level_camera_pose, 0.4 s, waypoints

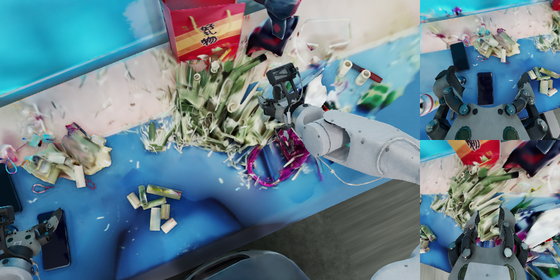R 155 1030 371, -46 65 60, 88 23 42, 43. L -423 969 55, -12 62 78, 98 -3 17, 121. Camera 1148, 0 97 24, 100 0 0
R539757343454565560588523542043 L394742264488562578598497517121

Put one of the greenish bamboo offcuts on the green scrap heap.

R502757325442576530571529564044
